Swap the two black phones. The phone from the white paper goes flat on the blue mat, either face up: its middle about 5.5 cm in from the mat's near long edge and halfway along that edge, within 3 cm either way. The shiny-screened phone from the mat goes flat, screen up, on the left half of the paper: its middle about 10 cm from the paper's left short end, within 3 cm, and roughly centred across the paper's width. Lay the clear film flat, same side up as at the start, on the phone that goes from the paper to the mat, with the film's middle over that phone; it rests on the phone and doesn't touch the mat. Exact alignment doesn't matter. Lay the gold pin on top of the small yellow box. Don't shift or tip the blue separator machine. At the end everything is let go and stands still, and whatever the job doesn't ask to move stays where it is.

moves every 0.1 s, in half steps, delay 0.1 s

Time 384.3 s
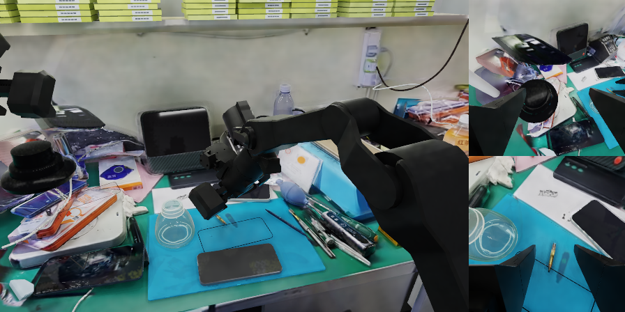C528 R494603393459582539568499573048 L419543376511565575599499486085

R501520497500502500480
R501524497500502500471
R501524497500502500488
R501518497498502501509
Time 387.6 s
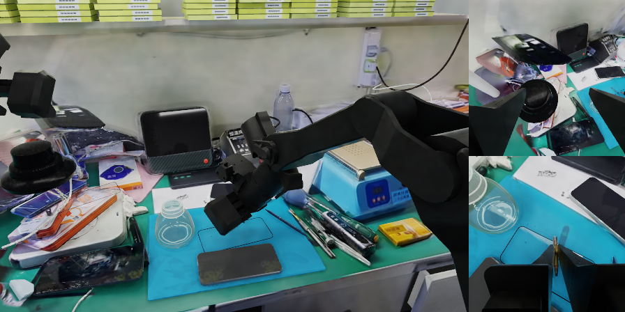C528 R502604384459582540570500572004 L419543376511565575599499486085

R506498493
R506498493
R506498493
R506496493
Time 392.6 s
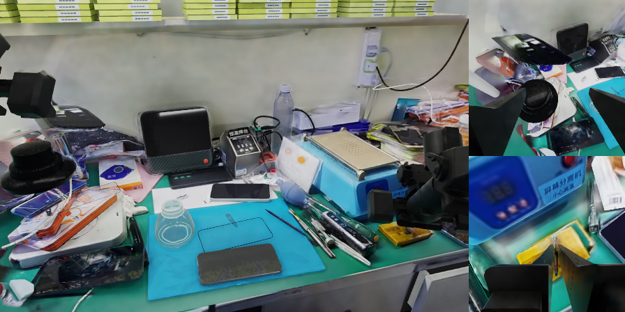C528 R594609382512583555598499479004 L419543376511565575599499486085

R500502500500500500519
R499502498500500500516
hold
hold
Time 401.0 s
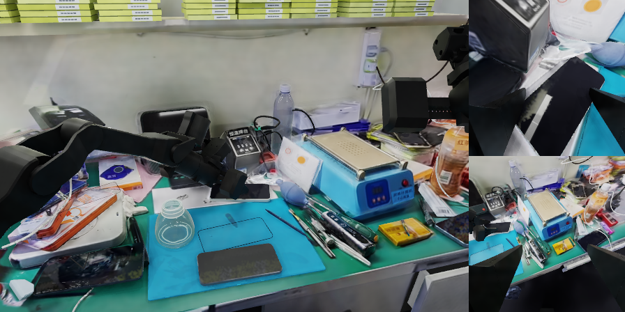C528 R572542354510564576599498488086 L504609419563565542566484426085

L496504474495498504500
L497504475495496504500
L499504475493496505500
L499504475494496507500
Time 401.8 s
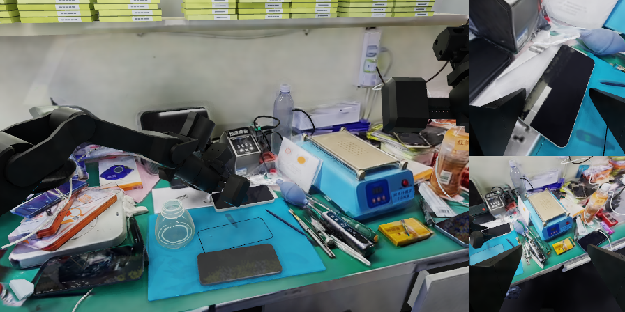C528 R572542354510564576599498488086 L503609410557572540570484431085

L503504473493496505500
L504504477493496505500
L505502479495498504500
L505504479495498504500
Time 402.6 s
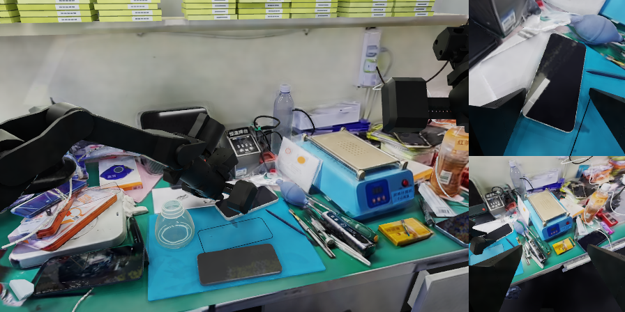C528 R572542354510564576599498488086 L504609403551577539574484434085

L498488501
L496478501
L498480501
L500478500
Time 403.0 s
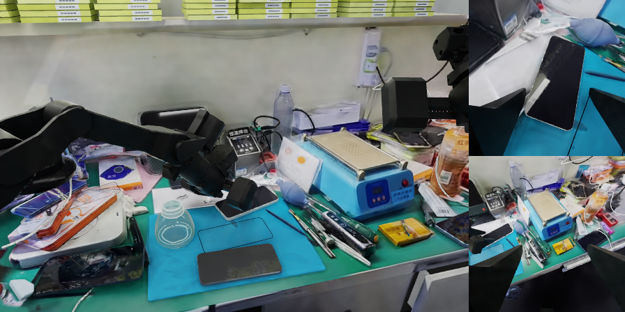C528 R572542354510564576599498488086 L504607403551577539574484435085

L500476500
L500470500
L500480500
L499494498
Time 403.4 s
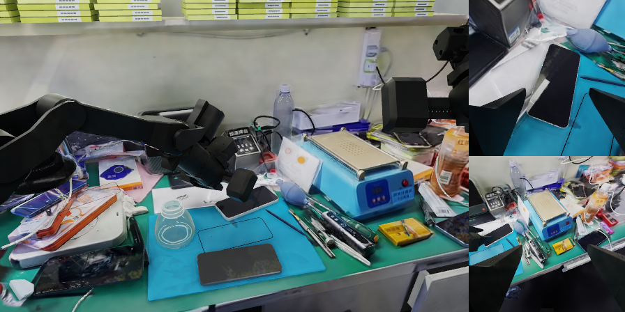C528 R572542354510564576599498488086 L504601403551577539574484435085

hold
hold
hold
hold
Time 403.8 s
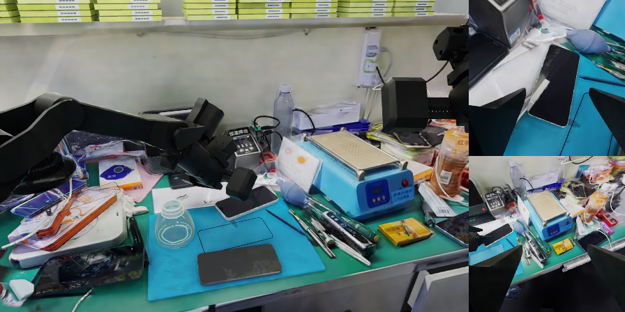C528 R572542354510564576599498488086 L504602403551577539574484435085

L506500483501508504500
L522500434505530509500
L534504376511554513500
L536506335514572514500
L522508327515574511500
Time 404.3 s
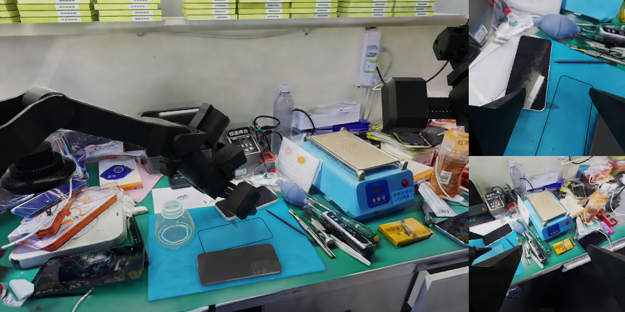C528 R572542354510564576599498488086 L508601387555578528555491417085

L510508346514566508500
L500508397510544505500
L498504456504518500500
L499500492
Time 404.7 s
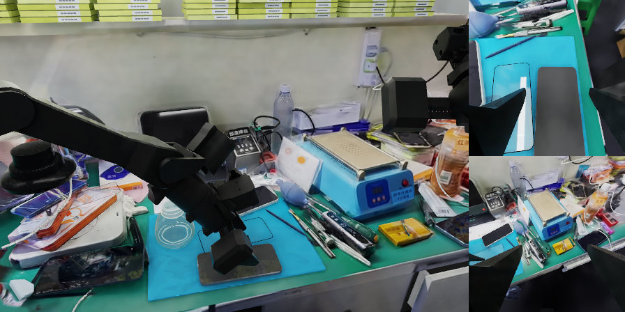C528 R572542354510564576599498488086 L510602360560579511519500402085

hold
hold
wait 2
L500512500
L501522497
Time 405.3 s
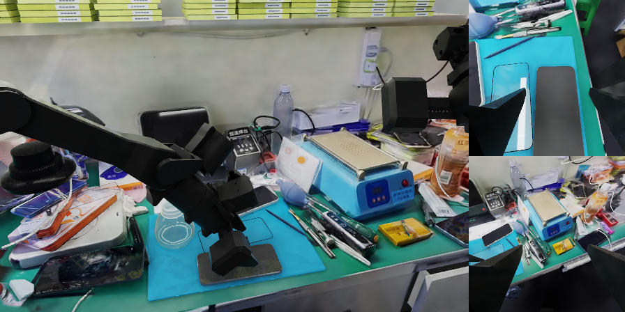C528 R572542354510564576599498488086 L510602361561579512519500402085

L501532497
L501524497
L499518498
L499520498
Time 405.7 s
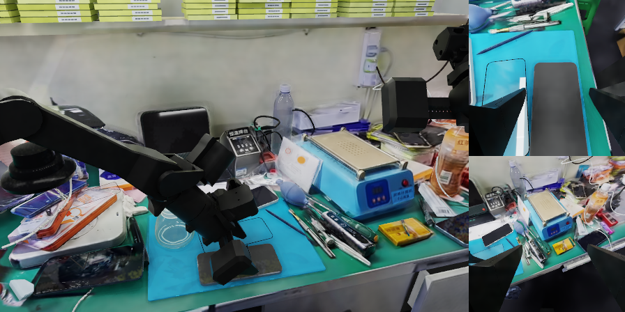C528 R572542354510564576599498488086 L510607360561579512519500402085

L500524500
L500524500
L499516498
L499506498
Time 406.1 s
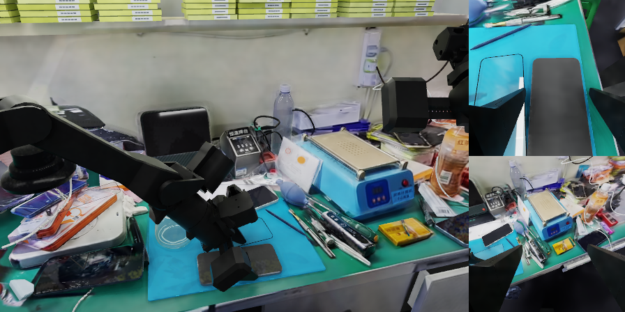C528 R572542354510564576599498488086 L510611360561579512519500402085

L500502500501500502475
L498502501501500502475
L500500500500500500488
L499502498500500500491
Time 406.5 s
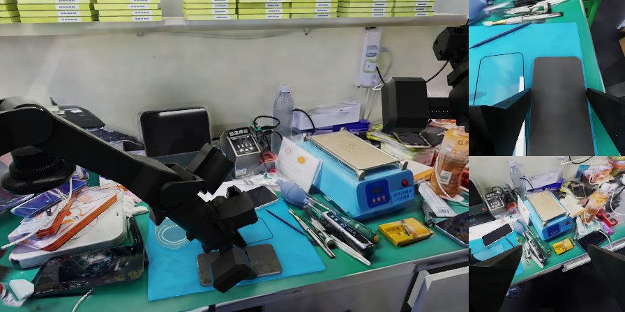C528 R572542354510564576599498488086 L510611361560579512520500402070

L499502498498500501491
L500502500500502500491
L500490500
L500480500
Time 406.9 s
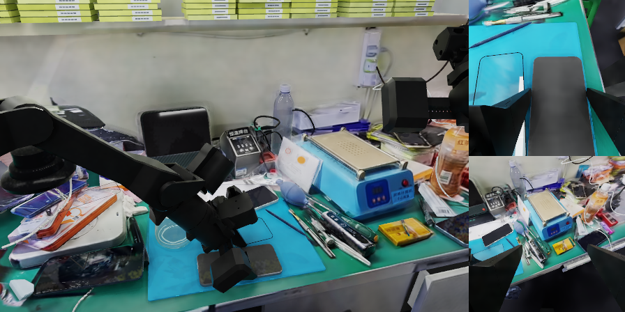C528 R572542354510564576599498488086 L510611360560579512519500402070

L504472500
L510466503
L510474503
L510480505
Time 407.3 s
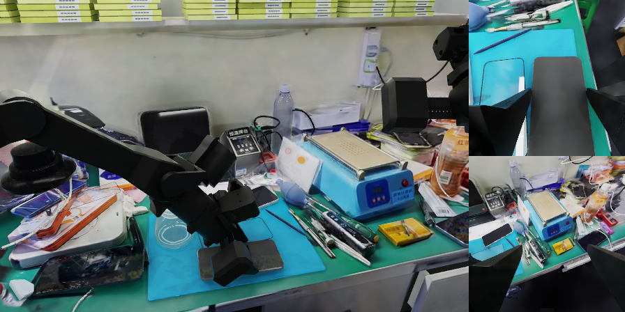C528 R572542354510564576599498488086 L511607360560579511519500402070

L515476505
L517470506
L512480504
L505490502
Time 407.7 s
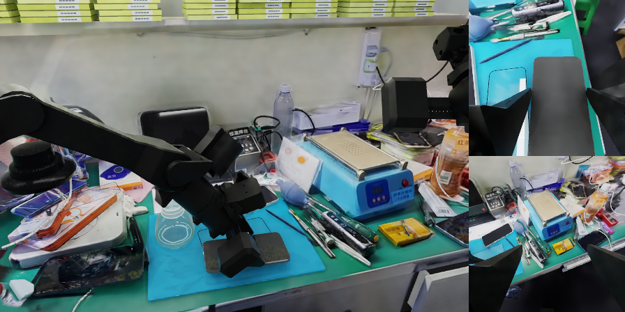C528 R572542354510564576599498488086 L513603361560579511518500402070

L501496504
L501496502
L501496502
L501496504
L501496502
L503496501
hold
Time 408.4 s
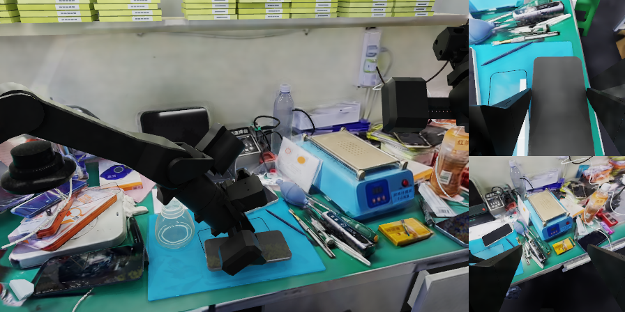C528 R572542354510564576599498488086 L514602361560579511518500402070

hold
L500500506
L499498532500496500490
L496494563500492500490
L492494591500488500490
L483494613502486499490
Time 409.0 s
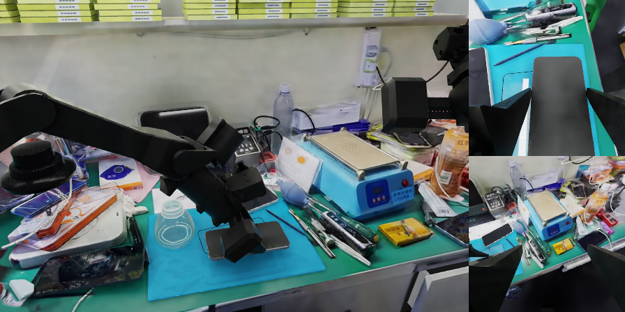C528 R572542354510564576599498488086 L513601369560579514523500403070

L472496624500486500490
L460496631500484500490
L449500626500484500490
L444502617502484499490
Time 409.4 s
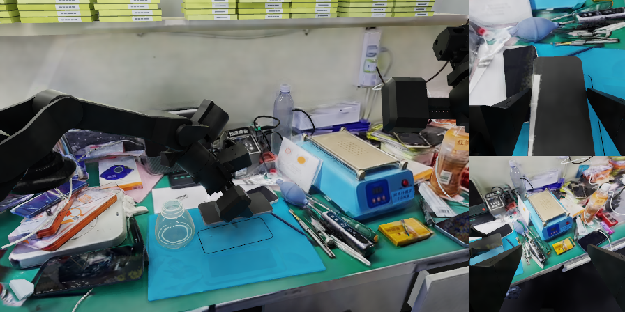C528 R572542354510564576599498488086 L507601394558579520533500406070

L440506602500486500490
L444504583500488500490
L453504563500492500490
L473504536
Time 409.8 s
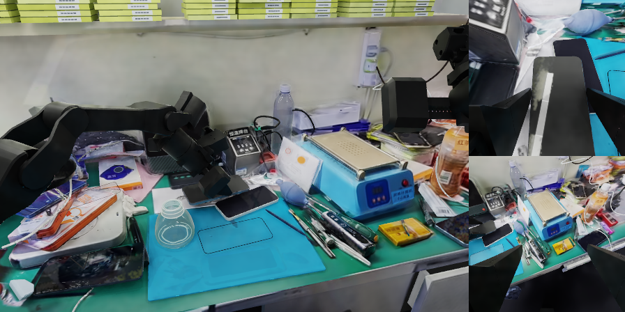C528 R572542354510564576599498488086 L496603414556579526542500409070

L490502512
hold
hold
hold
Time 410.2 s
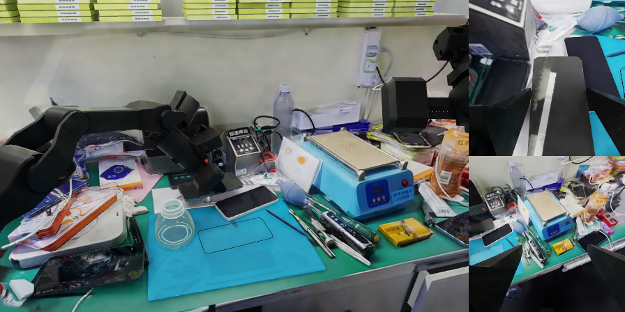C528 R572542354510564576599498488086 L493603417555579526543500410070

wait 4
L490504502
L480510503
L474514505
L480510503
L482510503
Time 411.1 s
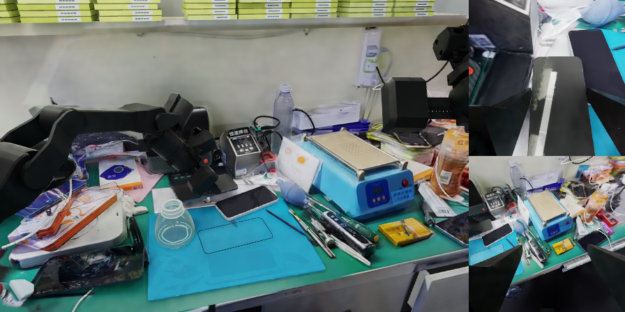C528 R572542354510564576599498488086 L489605417555579526543499410070

L479512501
L475512503
L480510503
L491510504
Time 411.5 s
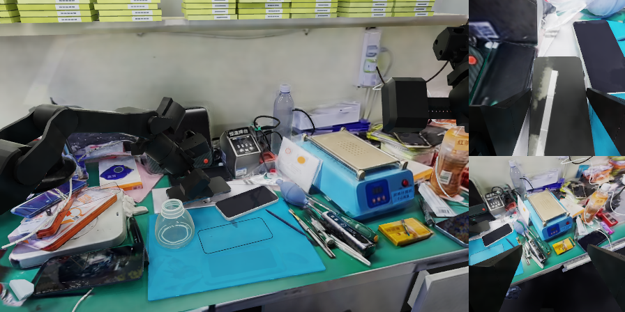C528 R572542354510564576599498488086 L485608418556579526543499410070

L494514502
L498518501
L500520500
L500512500
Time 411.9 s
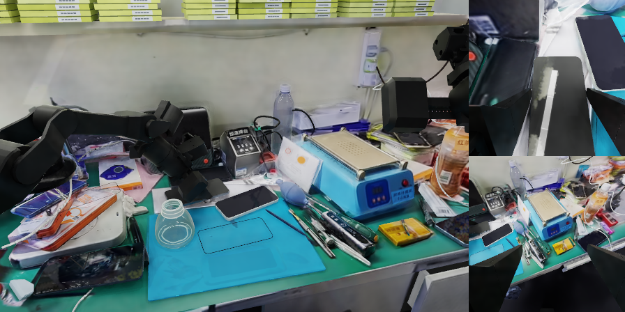C528 R572542354510564576599498488086 L485610418556579526543500410070

L500504500
L499502498501498502514
L499502498501498502514
L500500500500500500511
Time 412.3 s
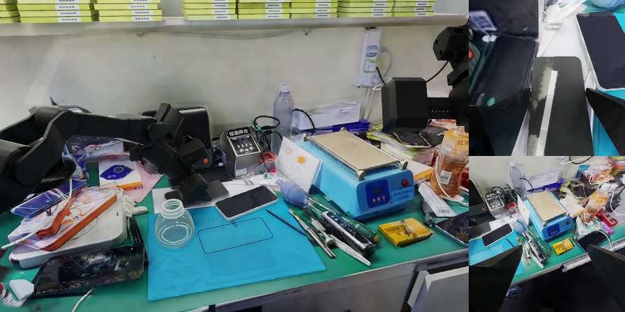C528 R572542354510564576599498488086 L485610418556579526542500409085

hold
L498504501
hold
hold
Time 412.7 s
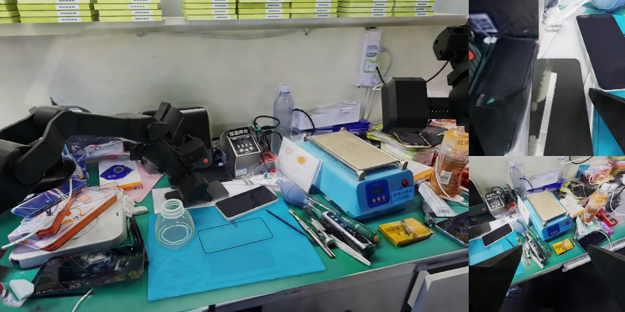C528 R572542354510564576599498488086 L485610418556579526543500410083

hold
L500488500
L499476498
L499480498
L500476500
L500474500
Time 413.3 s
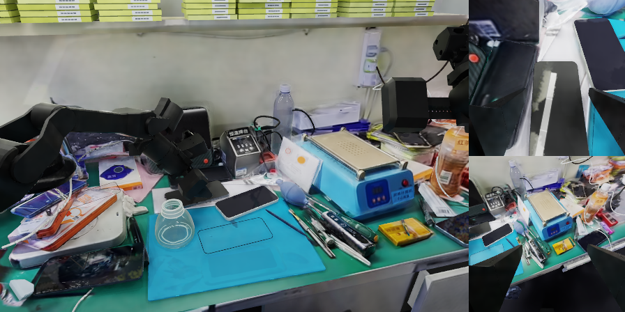C528 R572542354510564576599498488086 L485607418556579526543500410083

L500468500
L500472500
L500486500
hold
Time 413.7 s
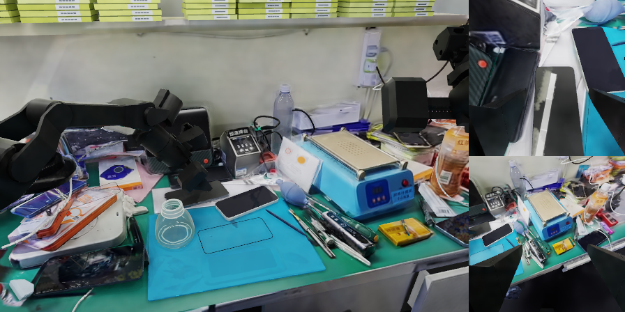C528 R572542354510564576599498488086 L485602418556579526543500410083

hold
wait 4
L518502497500498500500
L566500492504492494500
L621498480508488488500
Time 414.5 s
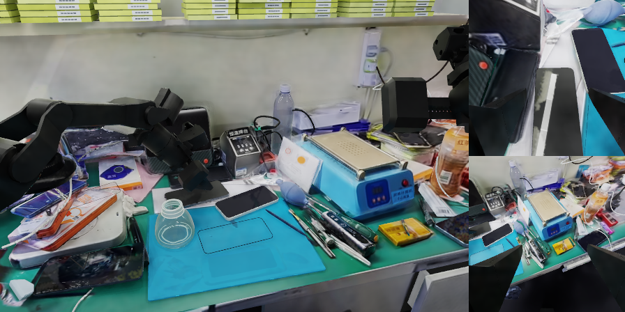C528 R572542354510564576599498488086 L489602418556578528545501410083

L654498465508486482500
L643494459506488481500
L595494468503492486500
L537498486502496493500
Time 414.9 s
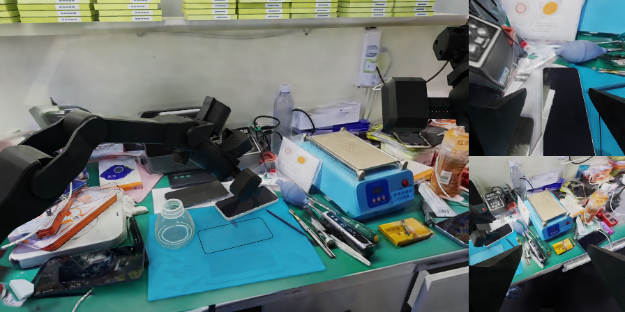C528 R572542354510564576599498488086 L516601410561570537552500414083

L506500500
hold
hold
hold
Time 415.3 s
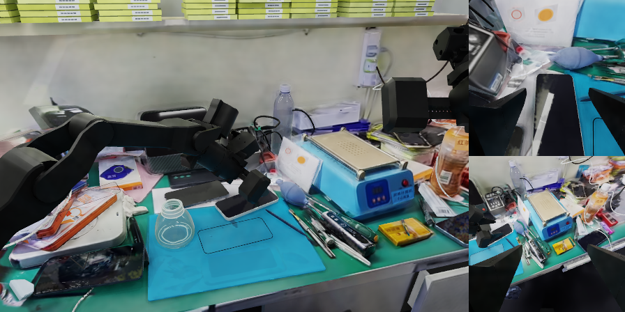C528 R572542354510564576599498488086 L517601411561569538552500415083

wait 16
L498514501
L499522503
L501530502
L501520502
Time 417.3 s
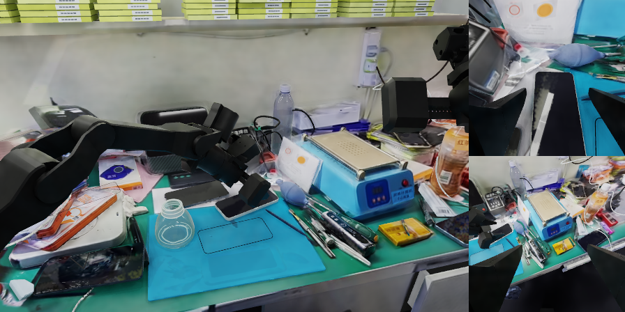C528 R572542354510564576599498488086 L517605410561569538552500415083

L500518500
L500518500
L498522501
L498522501
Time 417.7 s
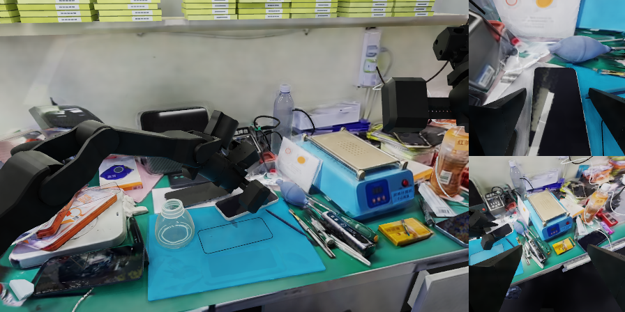C528 R572542354510564576599498488086 L517608410561569538552500415083

L500512500
L500504500
L502500499500500500475
L500502500500500500475
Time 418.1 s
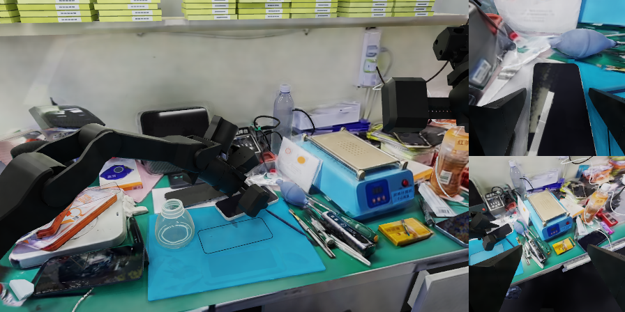C528 R572542354510564576599498488086 L516610411561569538553500415071

L502498499500500500488
L500500500500500500491
L500500500500500500491
L500500500500500500491
L502488499
L500478500
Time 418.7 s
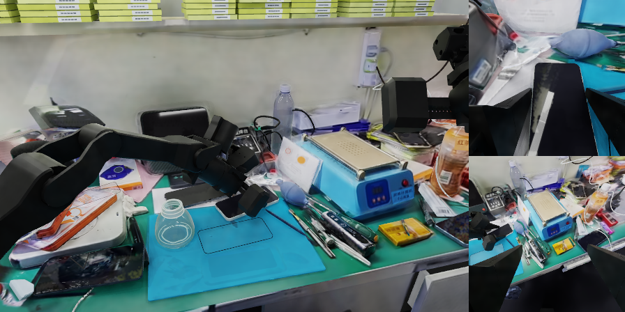C528 R572542354510564576599498488086 L516610411561570538553500415068

L500470500
L501464502
L500470500
L500474500
